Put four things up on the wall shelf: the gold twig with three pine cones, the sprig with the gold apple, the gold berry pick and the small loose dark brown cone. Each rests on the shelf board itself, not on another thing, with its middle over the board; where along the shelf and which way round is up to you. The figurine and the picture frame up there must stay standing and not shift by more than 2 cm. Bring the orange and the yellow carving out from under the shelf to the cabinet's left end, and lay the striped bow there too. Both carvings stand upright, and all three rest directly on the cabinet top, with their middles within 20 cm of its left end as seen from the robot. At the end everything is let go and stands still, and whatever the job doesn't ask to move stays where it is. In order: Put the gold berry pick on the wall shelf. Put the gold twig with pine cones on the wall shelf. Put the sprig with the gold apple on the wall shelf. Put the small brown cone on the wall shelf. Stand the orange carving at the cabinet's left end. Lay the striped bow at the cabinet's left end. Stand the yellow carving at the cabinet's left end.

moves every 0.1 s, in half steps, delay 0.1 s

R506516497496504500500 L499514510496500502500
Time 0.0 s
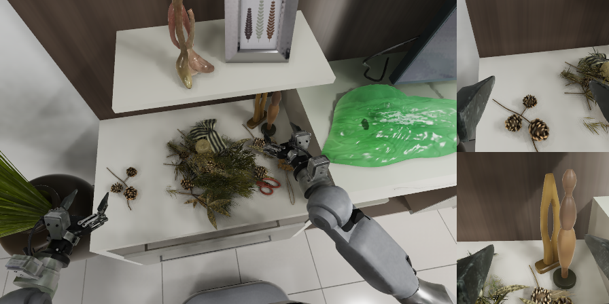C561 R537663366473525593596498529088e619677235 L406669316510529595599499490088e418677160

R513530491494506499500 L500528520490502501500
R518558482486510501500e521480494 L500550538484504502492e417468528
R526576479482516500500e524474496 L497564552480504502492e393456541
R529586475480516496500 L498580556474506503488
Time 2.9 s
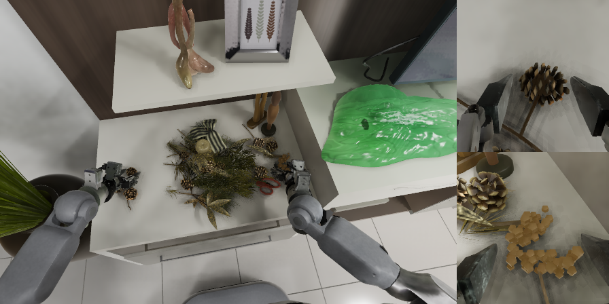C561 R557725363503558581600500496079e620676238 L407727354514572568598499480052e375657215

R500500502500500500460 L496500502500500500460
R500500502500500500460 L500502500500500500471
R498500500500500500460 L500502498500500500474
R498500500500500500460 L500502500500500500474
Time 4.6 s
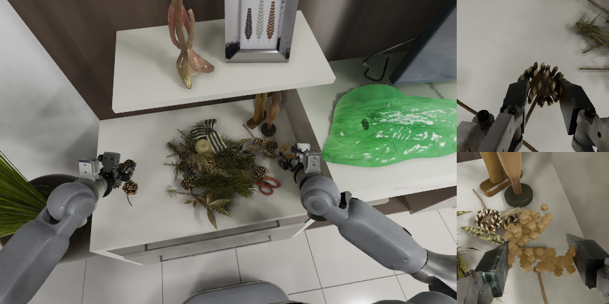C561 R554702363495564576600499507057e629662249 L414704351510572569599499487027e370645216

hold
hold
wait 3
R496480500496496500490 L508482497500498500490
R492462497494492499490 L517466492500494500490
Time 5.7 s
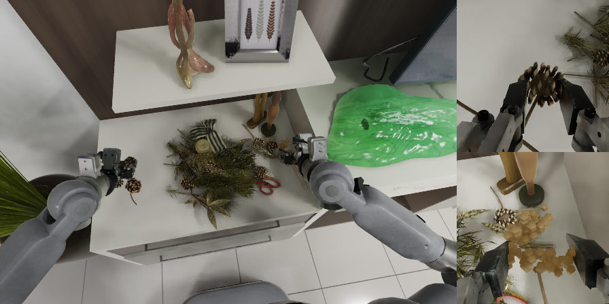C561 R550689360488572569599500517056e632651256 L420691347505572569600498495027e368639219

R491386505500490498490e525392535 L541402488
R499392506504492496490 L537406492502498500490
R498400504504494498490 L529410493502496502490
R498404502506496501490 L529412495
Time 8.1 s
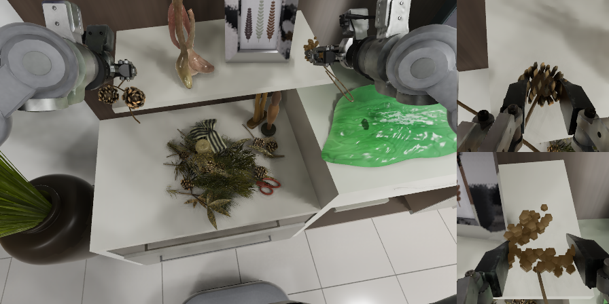C561 R556610387480558579597500525056e632583260 L441615372502572570600499498027e385571246

R502542579e462462538 L480528582
R507552553 L482544556
R503556526 L491548529e512500519
R501548512 L497544514e511492507
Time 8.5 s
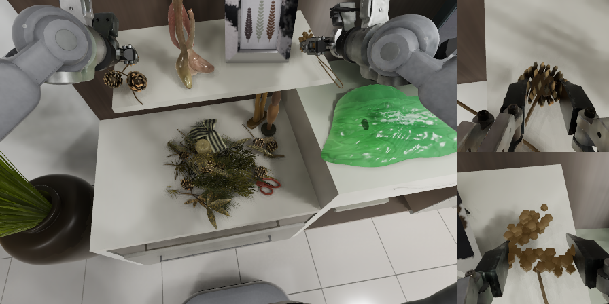C561 R556618401480558579597501524056e626578267 L438620386501571570600499499027e392569254

R500528504500500500520e494490501 L496522504500498500522
R498514500500500500520e494488497 L500508502500500500522
R500502500500500498517 L502502500500500500519
R498498500500498500507 L502500500500500502507
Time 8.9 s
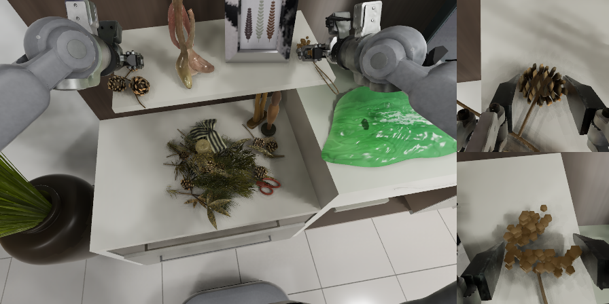C561 R557622402480558579597500524071e625577268 L437625387501572570600499500044e393568255

hold
hold
hold
hold
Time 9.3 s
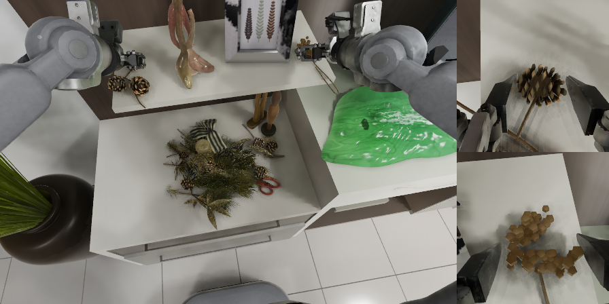C561 R556622402480558579597501525075e626577267 L438625387500572570600499500048e393567255

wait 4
R503488488 L499484488
R506476477 L498468476
R506454458 L502442458
R506440444e513482453 L506428444
R487442428e513480447 L526436424502504498500e490468437
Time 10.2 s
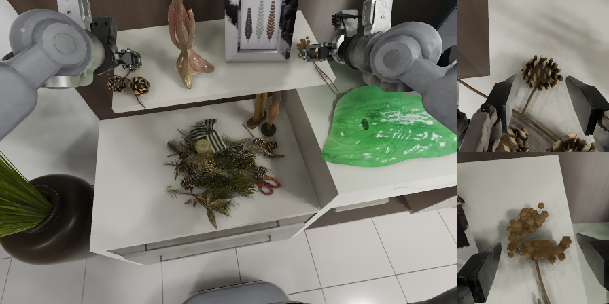C561 R558617396480559578597501525076e628577263 L437618381500572569600500501048e392565250

R476454417 L541456410502506498500e487474432
R455476407 L552480401502508500500
R445486406500498498500 L557492399502510500500
R443518412498496498500 L564516402502516500500
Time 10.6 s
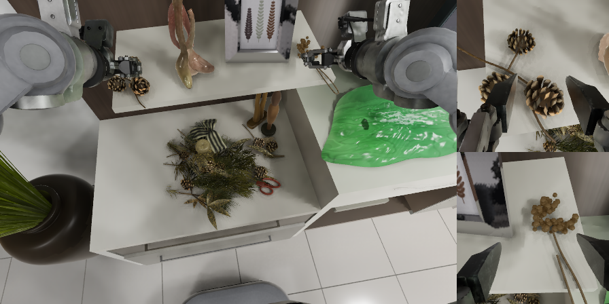C561 R553610380480559578597501524076e631576255 L445610364503572570600498497048e389561238

R450542420 L564534408502520500500
R465578444498494500495 L555572431502524500500
R477600466496494500495e514528497 L549592455504528500500
R492616483494496499493e511530507 L539618474500528498507
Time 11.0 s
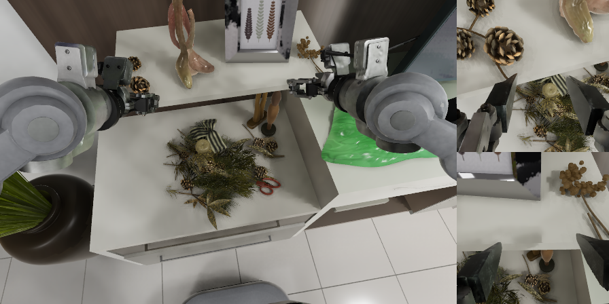C561 R545619368479559578596500526074e633578252 L456618349513569571599499483048e383566231

R497618488494496497500 L534622485498528498507
R499620492494496499494 L527626491498528498508
R497620492494496499500 L527624491498528498505
R499622492494496499495 L525624491498526498505
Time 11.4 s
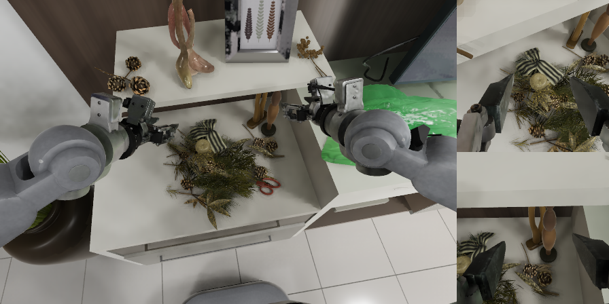C561 R545640367477560577596499529067e635585254 L462641348527568568593500463056e376578234

R499622492494496499500e506538525 L525622494498526498500
R501622494492496499495e501536528 L522624502498526496505
R500622496492498501500 L517622514498524496500
R504618502494498499500 L509618529498520498500
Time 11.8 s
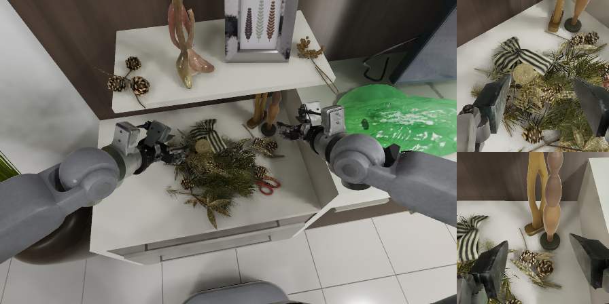C561 R544661367475561575595500532062e635590259 L468664348541567562584499445061e374587240

R506622505494498497500 L508614539500520500500
R505620509e481520550 L500608554500516500500e513556568
R507620511494498497500e480528554 L495606564500514500500e517564570
R505616513494498499500 L496592574500512498500
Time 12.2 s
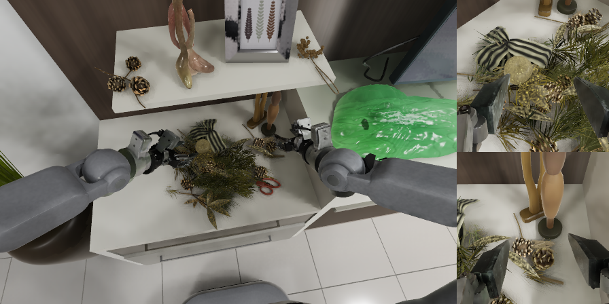C561 R545683370475563574594499533060e632593268 L470685356550566556575499434063e377595252

R508610517 L494588578500512498500
R507586513 L491566565502508498500
R505564509496498498500 L487552549502504500500e518540536
R500530504e495516512 L491524525e507526515
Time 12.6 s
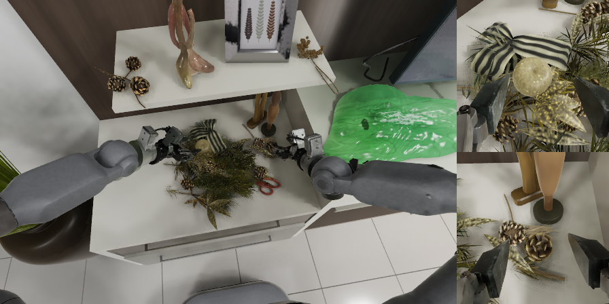C561 R546701373474564572594500534060e627596278 L470701368555565551569499427063e383603265

R500510502e502514502 L497506512
L502496504
hold
hold
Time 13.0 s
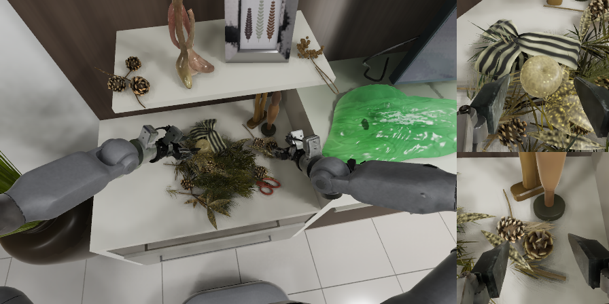C561 R546703373474565572594500535060e626598279 L470703371555565552569499427063e384606267

hold
R497516506 L507512507
R495528514 L513526509
R490546521 L521544514
R489558527 L524554519
R490556523 L522552518
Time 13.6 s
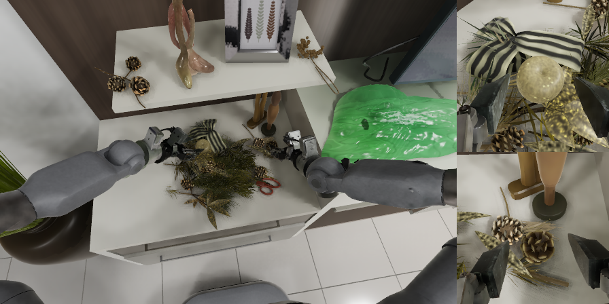C561 R545709377474564572594500534060e623600284 L473709373556565551568499427063e386609270

R492548519e479532530 L516546518
R490536517e486528521 L512534517e513534515
R492532515 L511528513e511532511
R493518509502500502460 L505514509498498500460
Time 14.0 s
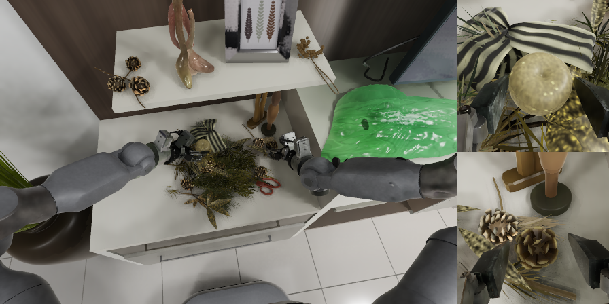C561 R544717381474565572594499534060e619605290 L477717376556565551568499427063e390615275

R496506502502500502460 L502504504500500500460
R496502498500500500460 L500498504500500500460
R498500500500500500463 L500500502500500500460
R496500498500498500463 L500500500500500500460
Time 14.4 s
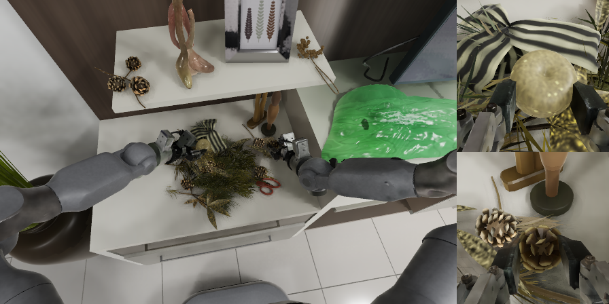C561 R543719382474564572594500534038e618606291 L477718377556566551568499427044e391617276

R496500498500498500463 L500500500500500500460
R498490500 L500484500
R500478500 L500468500
R500456498 L500442500
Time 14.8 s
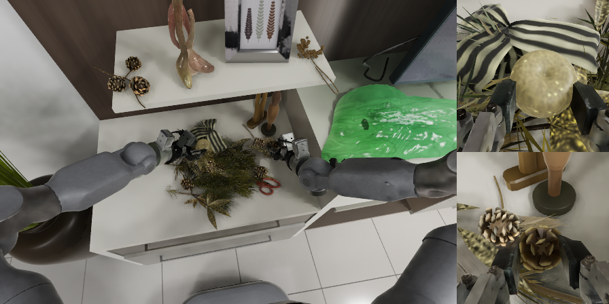C561 R543718381473564572594500535038e618605290 L477717376555566551568499427044e391616275

R502444496 L502428498
R501432490 L510418485502494498490e471478467
R502426482500502502490 L515416469502488498490e466482460
R498428478e539492450 L527420449500486498490
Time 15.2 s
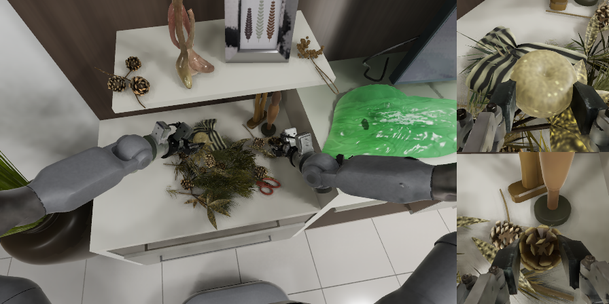C561 R543708379474565572594499535038e622602285 L476704375553566554572499430044e387611271

R498432478e537500452 L534422443500484498490
R498446484 L531440451500490498490
R497458490 L524458460500494500490
R498478496 L510478481e491506489
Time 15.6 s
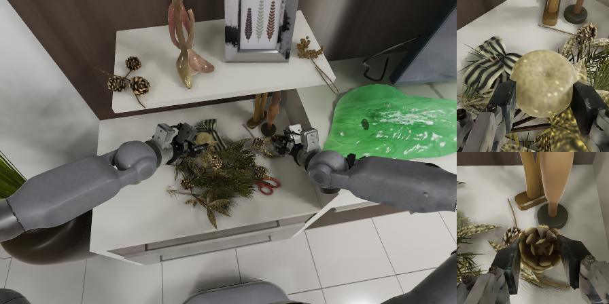C561 R543697375474565572594500534038e628600277 L480691367547566559579499438044e382607265

R498490500 L507490491e495512493
hold
hold
hold
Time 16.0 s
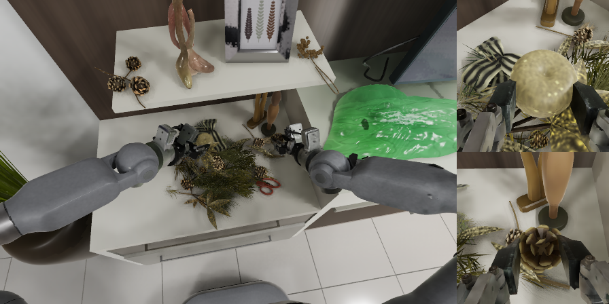C561 R543696375474564572594500534038e629600276 L481690365547566559579499439044e381608263

hold
R500488498 L489484491500496500490
R501482494 L478470482500492500490
R501466488 L463442468502488500490
R500456482500502500490 L454426455502484500490
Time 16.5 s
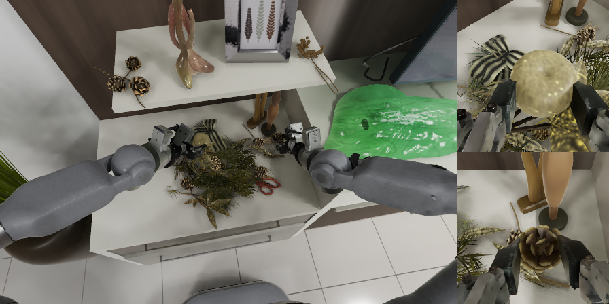C561 R543693374474565572594500534038e630600274 L477686362544566561582499443044e379607259

R498440480 L449414449502480498490
R496432476 L449410447502482498490
R498426480 L449406451502484500490
R498424482504502502490e524518458 L448404457502482500490
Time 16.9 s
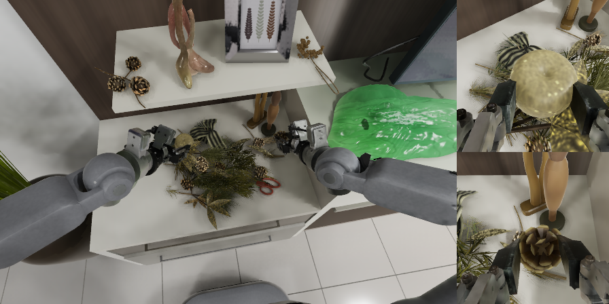C561 R544683369475565571594500533038e634600268 L465671353534566567589499455044e372603244

R498422484e520520464 L449400465504484500490
R496424483 L451398469504486500490
R497422490 L448394477502486500490
R499420492 L449392483502488500490
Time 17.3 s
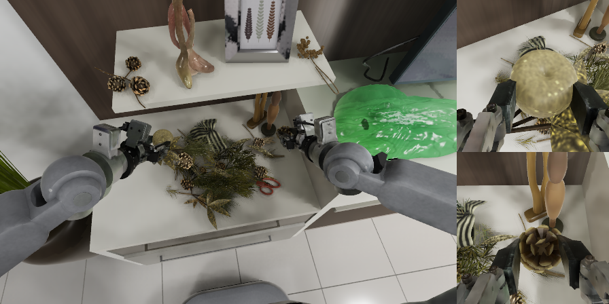C561 R544669365475565572595500532038e638602261 L454652345526567570594499466044e368600230

R498424496 L451394491504490500490
R498430496 L450400495504490498490
R498436498 L454414497504490500490
R498442500 L454422497502490502490
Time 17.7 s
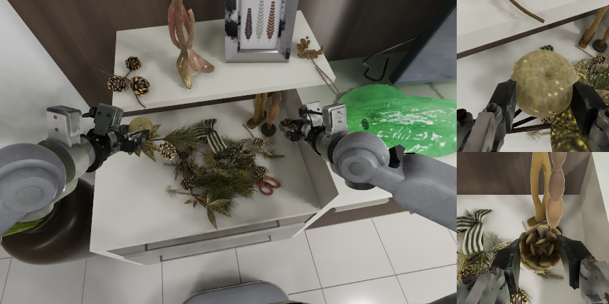C561 R544656363475565572595500532038e639602258 L446633342522566572596498472044e369593221

R500444500 L458426496502490500490
R500444500 L452422497502490500490
R500438502 L450418495502490500490e560392426
R500434502 L442408496502486502490
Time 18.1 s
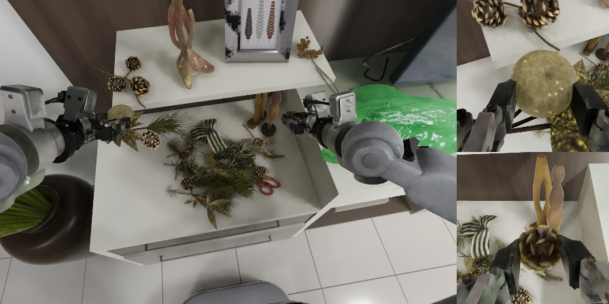C561 R543646362475565572595501533038e639600257 L439620340519566573597498476044e376576210

R500426502502502500490 L433400509502484502490
R500422500 L432398519502486500490e608388451
R500418502 L428418555502484500490e591408499
R500420502 L431438583504484500490
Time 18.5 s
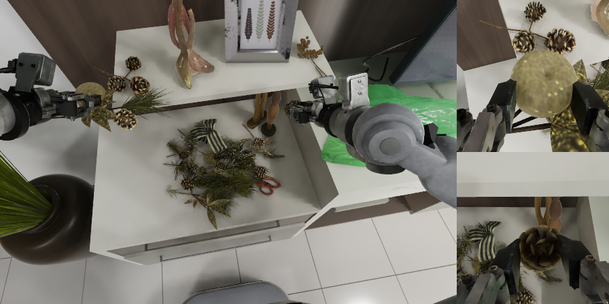C561 R543633361475565572595501532038e638596257 L429602343513566574599499484044e392554201

R500420502 L449474603500488500490
R500420502 L464488613500492500490e544462597
R501420508 L470498618502492500490e548468603
R501422512 L466502617502492500490
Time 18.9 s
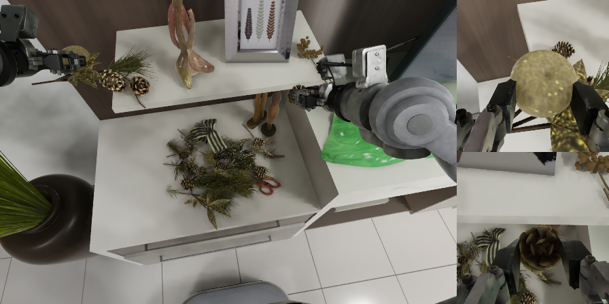C561 R542619361474565572595501532038e636589256 L421597362508566575600499491044e401546216

R503430530 L476508616500492500490
R501438544 L490504618500494500490
R500468560 L510504618
R497490570 L518506616502496498490
